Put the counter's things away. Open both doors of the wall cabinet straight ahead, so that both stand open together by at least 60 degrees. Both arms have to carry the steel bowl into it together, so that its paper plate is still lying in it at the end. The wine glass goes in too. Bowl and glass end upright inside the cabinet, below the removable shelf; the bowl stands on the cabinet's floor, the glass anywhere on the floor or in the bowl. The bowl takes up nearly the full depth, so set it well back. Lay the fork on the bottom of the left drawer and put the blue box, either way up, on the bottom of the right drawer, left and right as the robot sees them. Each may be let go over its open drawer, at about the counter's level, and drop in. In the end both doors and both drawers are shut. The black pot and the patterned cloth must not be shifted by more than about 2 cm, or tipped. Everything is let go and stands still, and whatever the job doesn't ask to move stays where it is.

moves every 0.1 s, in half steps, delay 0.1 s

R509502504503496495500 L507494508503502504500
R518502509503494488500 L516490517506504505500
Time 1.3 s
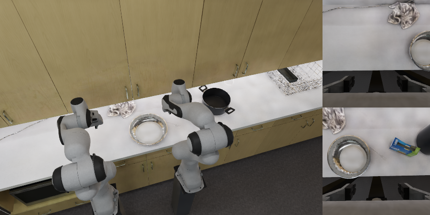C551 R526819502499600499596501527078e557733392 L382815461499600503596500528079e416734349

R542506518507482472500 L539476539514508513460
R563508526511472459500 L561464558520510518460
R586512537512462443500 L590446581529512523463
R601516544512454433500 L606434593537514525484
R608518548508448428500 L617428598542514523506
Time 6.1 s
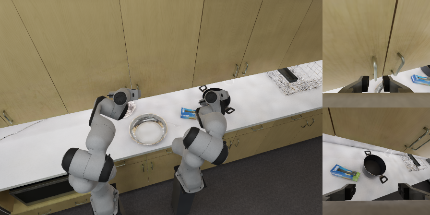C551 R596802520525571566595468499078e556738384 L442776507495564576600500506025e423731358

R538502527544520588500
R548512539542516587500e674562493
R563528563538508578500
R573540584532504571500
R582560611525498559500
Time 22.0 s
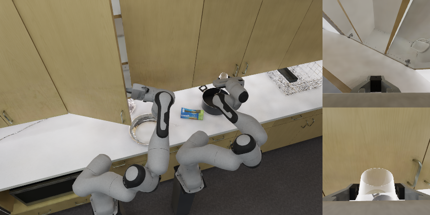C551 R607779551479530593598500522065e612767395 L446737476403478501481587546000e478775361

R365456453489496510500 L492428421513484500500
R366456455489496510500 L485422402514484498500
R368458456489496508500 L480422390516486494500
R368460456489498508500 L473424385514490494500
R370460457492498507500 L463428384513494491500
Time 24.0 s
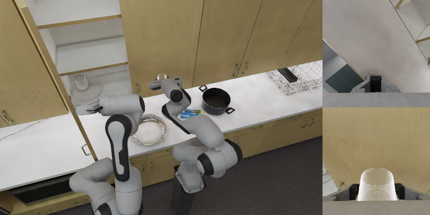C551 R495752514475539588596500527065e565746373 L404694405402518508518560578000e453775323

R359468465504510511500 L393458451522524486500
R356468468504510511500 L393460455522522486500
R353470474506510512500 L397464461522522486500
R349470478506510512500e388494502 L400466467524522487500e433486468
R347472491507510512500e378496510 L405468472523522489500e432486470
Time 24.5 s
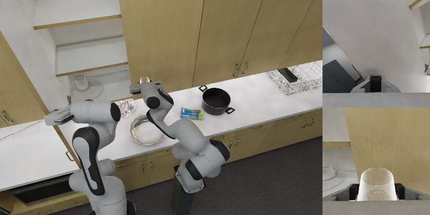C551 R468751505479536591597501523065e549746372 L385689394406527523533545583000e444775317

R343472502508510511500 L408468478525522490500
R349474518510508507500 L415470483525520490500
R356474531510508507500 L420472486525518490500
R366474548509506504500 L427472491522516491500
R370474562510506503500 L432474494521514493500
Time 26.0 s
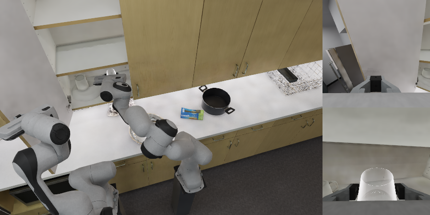C551 R416759535491527596599496511065e497748401 L357686386417531547554519582000e427774309

R463492511501502507500 L493482510
R469492509503502508500 L493486510
R472494507503504508500 L494490508
R477498507501504507500 L496496505
R479498503501504507500
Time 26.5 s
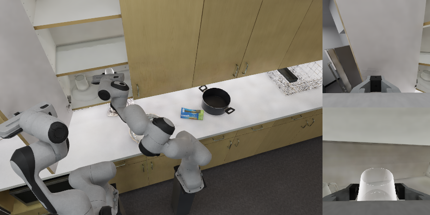C551 R413760538492527596600497509065e494749405 L356683388418530549555517582000e426773310

R482498500502502505500
R483498498502502505500 L504502497
R486498498502502505500 L504502497
R486498498499502506500 L504504497
R486498498499500506500 L504504497
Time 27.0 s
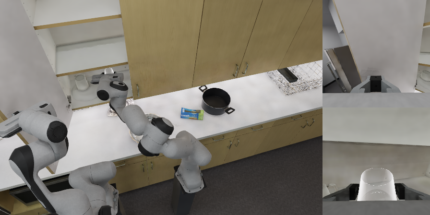C551 R412760539493527596600497508065e493750405 L356683388418530549555517582000e425772310

R487498498 L502504496
R490498497 L502504496
R494498499 L502504496
R496498498 L502504496
L502504496
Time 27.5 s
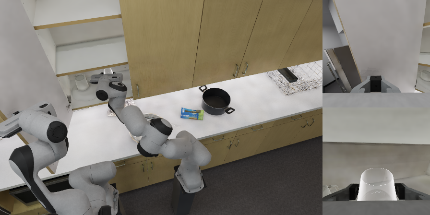C551 R410760539492527596600500508065e492751405 L356683388418530549555517582000e425772310

L503504499
L503504499
L502504501
L502504501
L502504501
L502504501
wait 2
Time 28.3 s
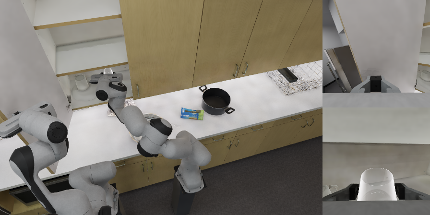C551 R410760539492527596600500508065e492752405 L356683388418530549555517582000e425772310

hold
hold
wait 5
R504500502500500500514
R504502502500502500513
R505498489500502500511
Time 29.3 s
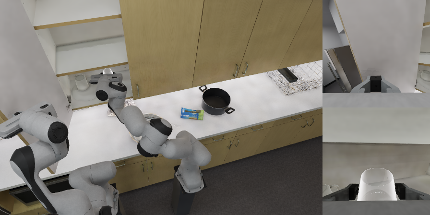C551 R410760538492527596600500509073e492752405 L357683388418530549555517582000e426773310

R505494476
R508486446497504496500
R513478418496506494500
R525482401495510482500
R535488395495512473500
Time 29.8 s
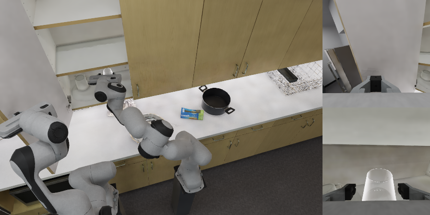C551 R409758533492527596600499509078e494751402 L357683388418530549555517582000e426773310

R547504412496512458495
R556516429497514445495
R565526453502516432491
R569530471504516422491
R573530486504518418495
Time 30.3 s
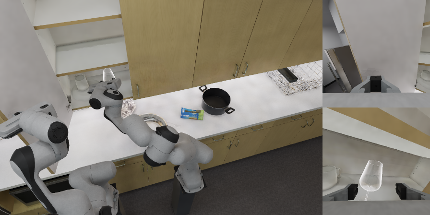C551 R415759518506529595594466504053e500750392 L357684388418530549555517582000e426773310

R573528495506518414491
R569528504506520414491e484526479
R567526508506522414491e476532482
R567524517504524413491
R569520527507526412491
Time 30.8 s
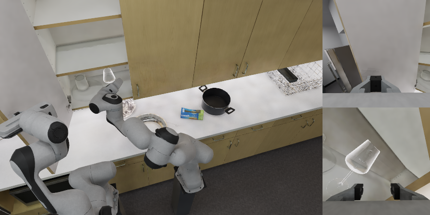C551 R425765518525524594569427500043e499751390 L357684388418530549555517582000e426773310

R572518539505530416491
R575514547506534419491
R572506553505536429491
R569498555508538437493
R565484558512540452492
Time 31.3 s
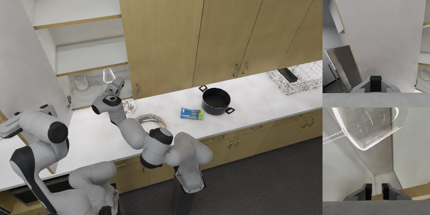C551 R439772528549509587524403497020e492756394 L357684388418530549555517582000e426773310

R562474561516542461491
R551464551521540475500
R541458540523536484495
R526456515526530492495
R514456494525526499496e465544512
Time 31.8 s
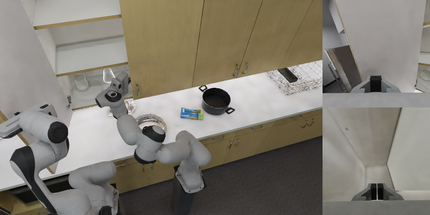C551 R450770539566497575509401489000e484762401 L357684388418530549555517582000e426773310

R507458472525522503500
R504460460528522507500
R508454446531522508500
R516450434534524508506
R523444416538526509500
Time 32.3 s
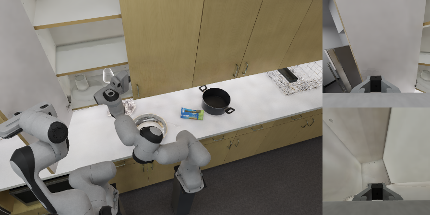C551 R451765535574494567511403479000e482765401 L357684388418530549555517582000e426773310

R530438397541528511500
R536430380545530513500
R541428373547530514500
R547424370547530514500
R555424371547528514500
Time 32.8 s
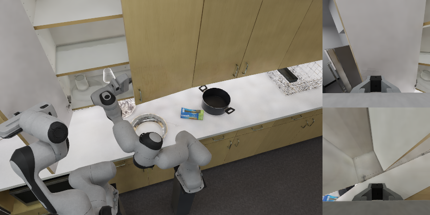C551 R455757521583490555514408462000e483768395 L357684388418530549555517582000e426773310

R562424372547526514500
R568424373547524514500e517542428
R573426375544524515500e521542428
R578426375541522515500
R581428377540520515500
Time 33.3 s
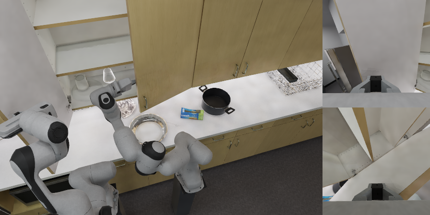C551 R466742500591488541516420442000e487771384 L357684388418530549555517582000e426773310

R585428379539518516500
R588430382536516517500
R590430386533514518500
R596430389531512519500
R599430392528510520500
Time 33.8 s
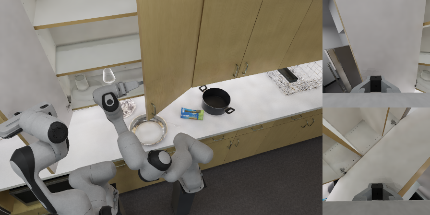C551 R478730485594493534520430431000e492773375 L357684388418530549555517582000e426773310

R603432397528508520500
R606434400525508521500
R610434404524504520500
R611434407523502522500
R613436412520500523500
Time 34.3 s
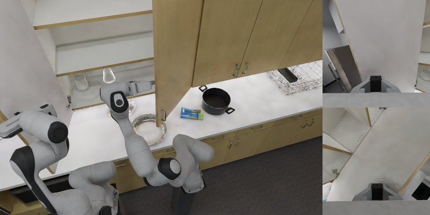C551 R496716470594506534531442425000e503772366 L357684388418530549555517582000e426773310

R618436417520498523500
R621438425517494524500
R621438429517490524500
R623440437517488524500
R625440443517488524500e567510463
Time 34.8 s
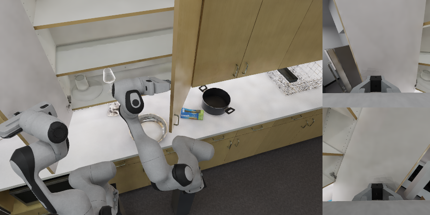C551 R513705460590519540544454423000e514770360 L357684388418530549555517582000e426773310

R627444448517488524500
R629448453516490526500
R631450459518490527500
R631454463519490529500
R632456470519488529500
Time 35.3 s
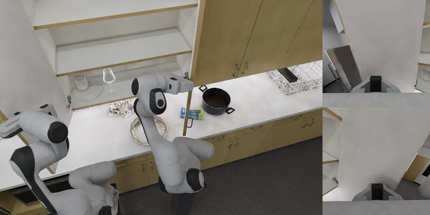C551 R535694453581530551559470425000e524769356 L357683388418530549555517582000e426773310

R632456475519488529500
R630458483520486532500
R630460489520486532500
R625464498520484532500
R622468505519482534500
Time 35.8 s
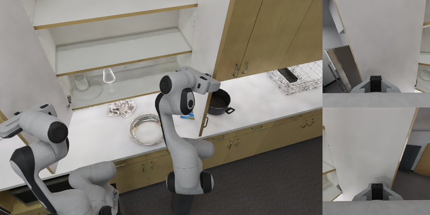C551 R558687450569537562569490428000e535767354 L357683388418530549555517582000e426773310

R616474514518482531500
R611476518518484531500
R602480523517484528500
R597484525516486528500
R590486526515488525500
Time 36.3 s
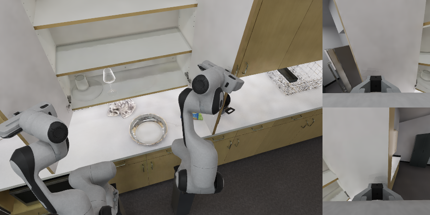C551 R580682453554540574577512438000e547765355 L357683388418530549555517582000e426773310

R583488527513490524500
R574490527511492523500e539484512
R567492526512492521500
R565494527510494520500
R565496527511494519500
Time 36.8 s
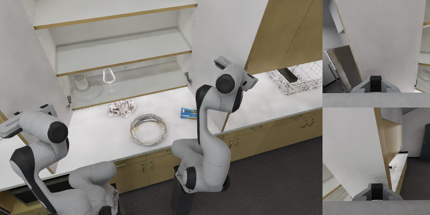C551 R592680457544540580579524444000e554763356 L357683388418530549555517582000e426773310

R557496525509494518500
R550498524508494515500
R534500516506496512500
R522500510502498510500
R513502506501500507500
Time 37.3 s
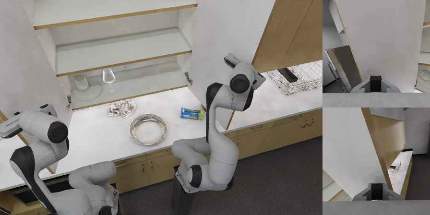C551 R600679460539538584580532449000e558762357 L357683388418530549555517582000e426773310

R511502505499502506500
R511502505499502506500
R511502505499502506500
R509504504499502506500
R507504503
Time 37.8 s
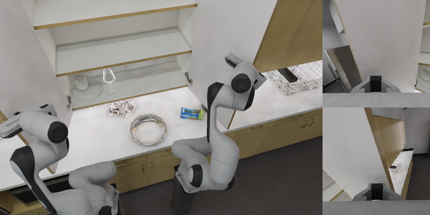C551 R601679461538538584579533449000e559761358 L357683388418530549555517582000e426773310

R504504502
hold
hold
R500502496
R500502496
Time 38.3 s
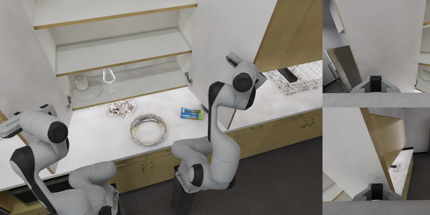C551 R602679462537539584579535449000e560761358 L357683388418530549555517582000e426773310

R500502496
hold
hold
hold
hold
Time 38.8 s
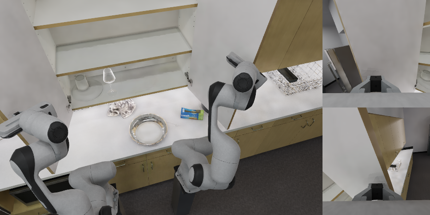C551 R602679461537539584578535449000e559761358 L357683388418530549555517582000e426773310

R489506499495500496500 L512506508498504499500
R481510502490500493500 L524512514495508496500
R455532505476498486500 L553532537488520492500
R435550511462496477500 L580548556481528489500
R416580526447492472540 L596574582469538485540
R406604539437490470540 L603596600461544484540
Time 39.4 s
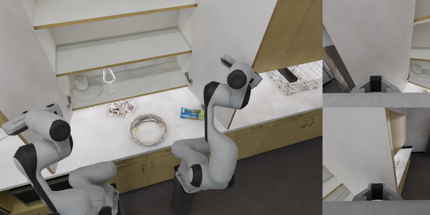C551 R595684462537548579581525447005e558760358 L364688393425538554563519575005e425772310

R405624554432488471529 L595616612454546485530
R410636563428486474508 L587626619450546485508
R414644567428482479500 L580634620444544487500
R415648570426478482500 L576638619442542487500e457462515
R414652572428470488500 L573642615440538491500e463454522
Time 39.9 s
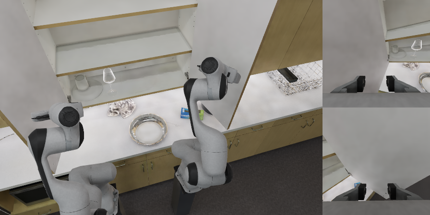C551 R574708472541574553586487452039e556755362 L383711415449565556585530543039e417768311

R412656571428466492500 L571644610438536495500
R412658571430464497500 L571646605436534500500
R413660569431462500500e503450553 L571648601437534503500
R415662566433460505500 L572650595437532507500
R416664564434458508500 L572652590438532510500
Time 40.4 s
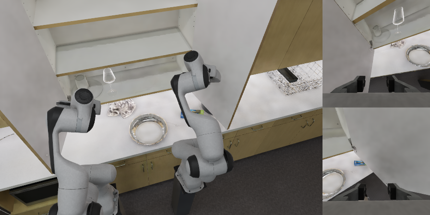C551 R559733483536589528592469477039e556748370 L396734433461584538592538512039e412758316

R416666559436458513500 L573654584438532514500
R417668558437456516500 L572656581439532520500
R416670555440456524500 L573658575443532526500
R418670554443458530500 L574660571447532528500
R420670555449460537500 L576660568451534532500
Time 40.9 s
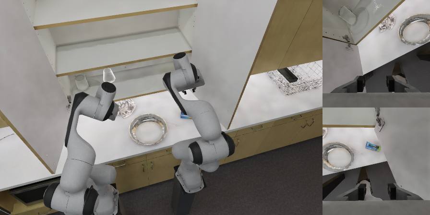C551 R542762493526596498596474513039e558738384 L410761448457590512587544477039e409745330

R419672557455462543500 L575660570457536535500
R420674555460466550500 L576662568464540538500
R419674552465470554500 L575662565469542541500
R422674551472476558500 L578664560476546540500
R425674550479480561500 L582664555482548538500
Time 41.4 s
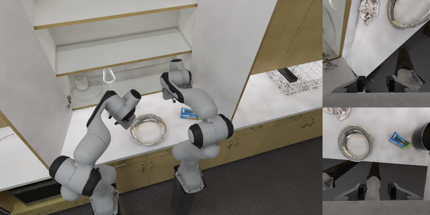C551 R524795503502596471591510539039e558729405 L428793459440580500565549442039e412732352

R430672548486488562500 L585664550488550534500
R435672547493494561500 L589666545494550530500
R443670546501500558500 L594668541500552522500
R450668545506506556500 L598670536504552515500
R462666546516512550500 L602670529507550503500
